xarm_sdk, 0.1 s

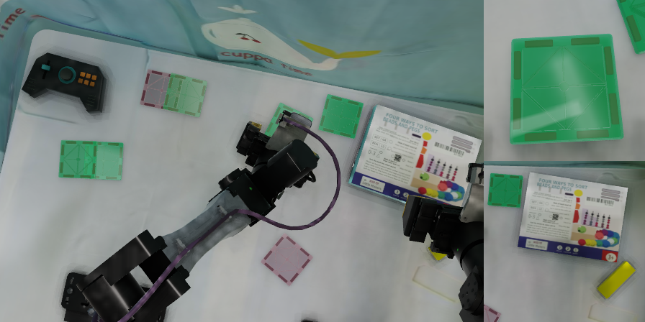R 279 -271 303, 47 0 -89, 3 -100 2, 93. L 363 -25 32, 60 -14 -79, -26 -97 -2, 92. Camera 220 32 1087, 9 1 -100, 20 -98 1
right.set_servo_cartesian([279.3, -270.7, 303.2, 178.9, -27.7, 2.2])
right.set_gripper_position(850)
left.set_servo_cartesian([363.5, -25.1, 31.7, -178.4, -38.1, -16.0])
left.set_gripper_position(845)

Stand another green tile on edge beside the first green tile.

right.set_servo_cartesian([279.3, -270.7, 303.3, 178.9, -27.7, 2.2])
left.set_servo_cartesian([369.0, -28.0, 29.4, -179.4, -38.7, -15.4])
left.set_gripper_position(850)
